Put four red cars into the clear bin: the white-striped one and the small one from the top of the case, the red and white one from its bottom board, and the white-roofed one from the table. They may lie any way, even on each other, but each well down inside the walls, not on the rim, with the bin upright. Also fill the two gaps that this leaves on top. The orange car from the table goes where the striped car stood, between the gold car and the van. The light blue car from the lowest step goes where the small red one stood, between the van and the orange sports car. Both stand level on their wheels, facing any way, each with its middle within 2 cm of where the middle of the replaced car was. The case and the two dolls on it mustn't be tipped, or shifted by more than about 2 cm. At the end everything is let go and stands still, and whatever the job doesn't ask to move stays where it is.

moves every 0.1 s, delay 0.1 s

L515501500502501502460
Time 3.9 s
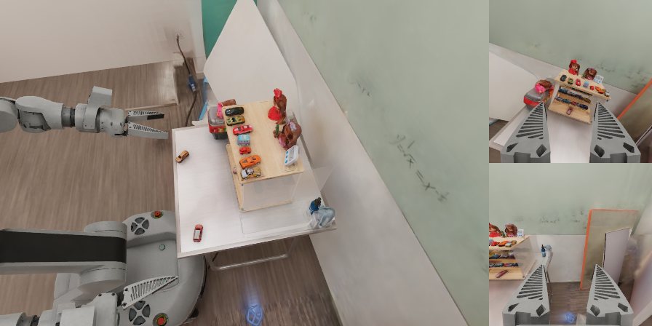C558 R461667254592537516517499402119e300615245 L434667385590538520532469410119e281618337

L530502501505502503460
L537498499506503502460e520550539
L538497499506503502462e525550544
L539499497506504503471
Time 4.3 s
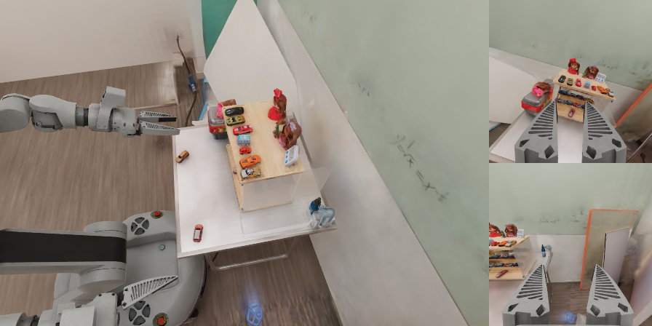C558 R461667254592537516517499402119e300615245 L446669386589541521532478408043e289632345

L538498498506503503494
L538498501506502503500
L539499501506503503500
L537499501506503502500e549532527
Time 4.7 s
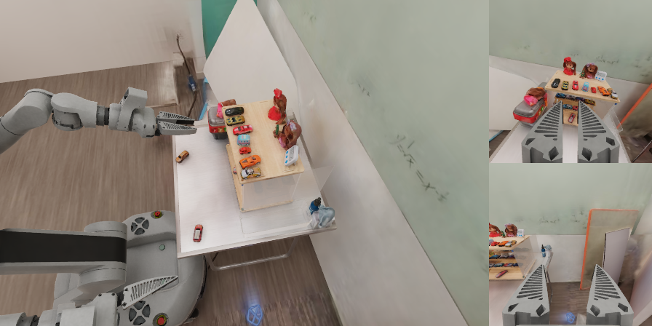C558 R461667254592537516517499402119e300615245 L460669386587544521529486405036e306649356

L537499501506502502500e550527526
L537500500506502503500
L535499501505502503500
L523498502504502502500
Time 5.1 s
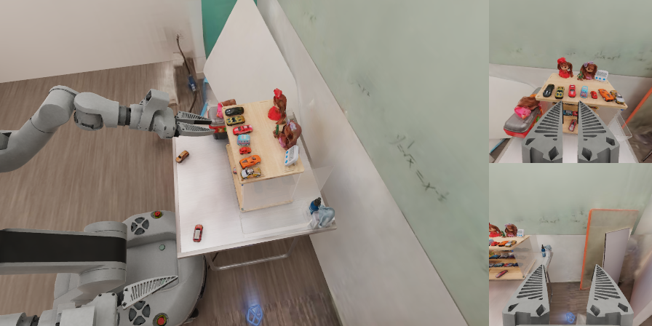C558 R461667254592537516517499402119e300615245 L474670386586546522527495404036e323658364

L517501503503501501500
L516506503
L515507503501500501500
L513503503502500501500
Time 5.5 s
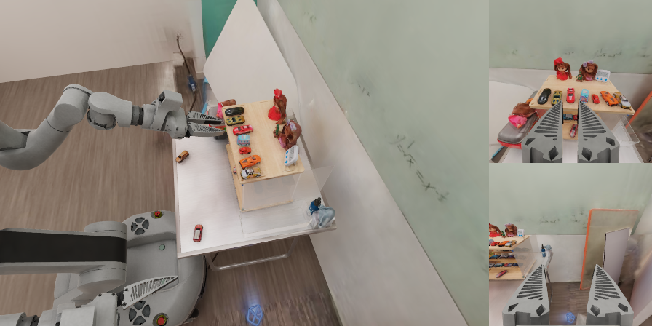C558 R461667254592537516517499402119e300615245 L480671387586546522526497403036e332660367

L510502503
L508503502
L506503502
L505503502e505500509
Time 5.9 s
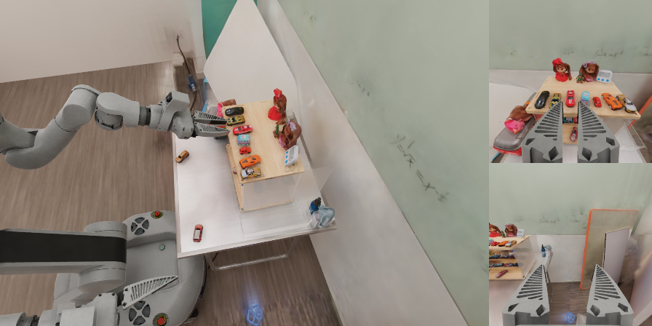C558 R461667254592537516517499402119e300615245 L484672387586546522526499403036e336661369

L505503502501501501500e504499509
L506501504
L505502503
L502502502
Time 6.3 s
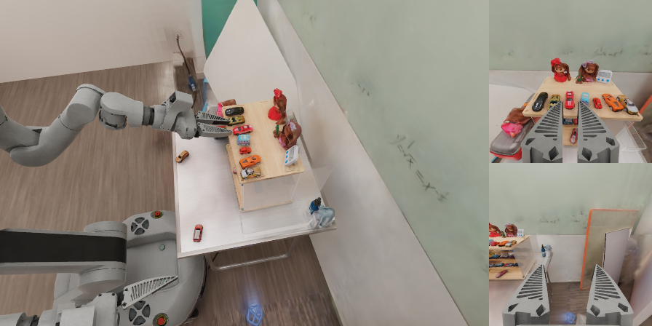C558 R461667254592537516517499402119e300615245 L486673387586547522525499403036e338661371

L501501502
hold
L499502501
L499502501
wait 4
L507505503
L514510506500501500500
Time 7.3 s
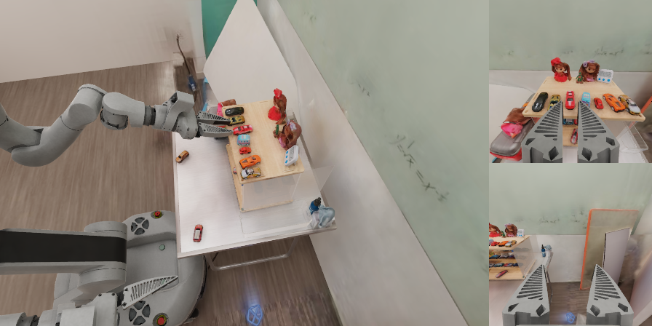C558 R461667254592537516517499402119e300615245 L486675388585548522525500403036e339661371

L519509507
L520508506
L513503503
L505498501
